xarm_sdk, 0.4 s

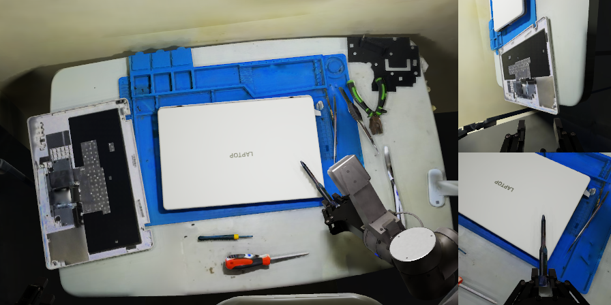R 276 -168 68, 52 29 -81, 46 -89 -2, 14. L 180 342 83, 78 -30 -54, -56 3 -83, 39. Camera 99 38 1147, 26 -3 -97, -12 -99 0
right.set_servo_cartesian([276.5, -168.4, 68.0, -178.4, -36.3, 26.3])
right.set_gripper_position(169)
left.set_servo_cartesian([180.0, 341.7, 82.7, -123.3, -8.5, -105.4])
left.set_gripper_position(478)

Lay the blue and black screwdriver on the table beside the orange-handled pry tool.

right.set_servo_cartesian([255.0, -150.5, 67.1, -179.8, -35.9, 64.8])
right.set_gripper_position(0)
left.set_servo_cartesian([180.0, 341.6, 82.6, -123.3, -8.5, -105.4])
left.set_gripper_position(481)
